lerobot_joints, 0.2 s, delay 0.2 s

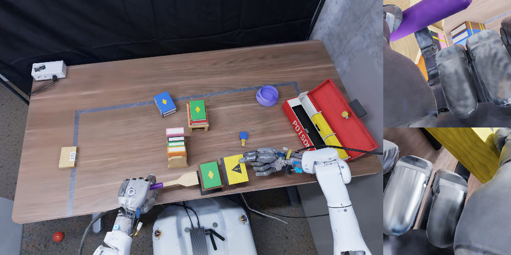R joints -70 -22 13 -121 1 -66 63, 389 -155 116, -11 99 -4, -28 1 96, 28, tips -51 -147 238, -49 -185 239, -25 -147 137, -3 -149 134, 15 -155 126. L joints 113 66 -2 -143 41 28 11, 349 168 116, 29 -20 -94, 95 11 28, 15, tips -67 155 224, -70 181 226, -35 153 129, -16 156 127, 5 164 120. Camera 117 77 1038, 43 -8 -90, -18 -98 0
{"right_j1.pos": -70.3, "right_j2.pos": -22.1, "right_j3.pos": 12.9, "right_j4.pos": -120.7, "right_j5.pos": 0.6, "right_j6.pos": -66.4, "right_j7.pos": 62.9, "right_grip.pos": 29, "right_thumb_x.pos": -51.1, "right_thumb_y.pos": -146.9, "right_thumb_z.pos": 238.4, "right_index_x.pos": -49.1, "right_index_y.pos": -184.8, "right_index_z.pos": 239.3, "right_middle_x.pos": -24.5, "right_middle_y.pos": -146.6, "right_middle_z.pos": 136.6, "right_ring_x.pos": -3.3, "right_ring_y.pos": -148.8, "right_ring_z.pos": 133.8, "right_little_x.pos": 14.9, "right_little_y.pos": -154.9, "right_little_z.pos": 126.1, "left_j1.pos": 112.9, "left_j2.pos": 65.9, "left_j3.pos": -1.7, "left_j4.pos": -143.4, "left_j5.pos": 41.4, "left_j6.pos": 27.9, "left_j7.pos": 11.3, "left_grip.pos": 16, "left_thumb_x.pos": -66.8, "left_thumb_y.pos": 155.1, "left_thumb_z.pos": 224.2, "left_index_x.pos": -69.7, "left_index_y.pos": 180.9, "left_index_z.pos": 226.3, "left_middle_x.pos": -34.6, "left_middle_y.pos": 152.9, "left_middle_z.pos": 128.6, "left_ring_x.pos": -15.7, "left_ring_y.pos": 155.6, "left_ring_z.pos": 126.9, "left_little_x.pos": 5.1, "left_little_y.pos": 163.9, "left_little_z.pos": 119.7}

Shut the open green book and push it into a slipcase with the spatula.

{"right_j1.pos": -71.0, "right_j2.pos": -23.4, "right_j3.pos": 11.9, "right_j4.pos": -122.7, "right_j5.pos": 4.3, "right_j6.pos": -67.9, "right_j7.pos": 58.2, "right_grip.pos": 0, "right_thumb_x.pos": -51.0, "right_thumb_y.pos": -146.9, "right_thumb_z.pos": 238.4, "right_index_x.pos": -49.3, "right_index_y.pos": -185.2, "right_index_z.pos": 239.4, "right_middle_x.pos": -24.5, "right_middle_y.pos": -146.6, "right_middle_z.pos": 136.6, "right_ring_x.pos": -3.3, "right_ring_y.pos": -148.8, "right_ring_z.pos": 133.8, "right_little_x.pos": 14.9, "right_little_y.pos": -154.9, "right_little_z.pos": 126.1, "left_j1.pos": 108.8, "left_j2.pos": 65.7, "left_j3.pos": 3.5, "left_j4.pos": -144.8, "left_j5.pos": 43.6, "left_j6.pos": 30.5, "left_j7.pos": 9.7, "left_grip.pos": 0, "left_thumb_x.pos": -67.0, "left_thumb_y.pos": 154.6, "left_thumb_z.pos": 224.4, "left_index_x.pos": -69.4, "left_index_y.pos": 180.4, "left_index_z.pos": 226.2, "left_middle_x.pos": -34.6, "left_middle_y.pos": 152.9, "left_middle_z.pos": 128.6, "left_ring_x.pos": -15.7, "left_ring_y.pos": 155.6, "left_ring_z.pos": 126.9, "left_little_x.pos": 5.1, "left_little_y.pos": 163.9, "left_little_z.pos": 119.7}
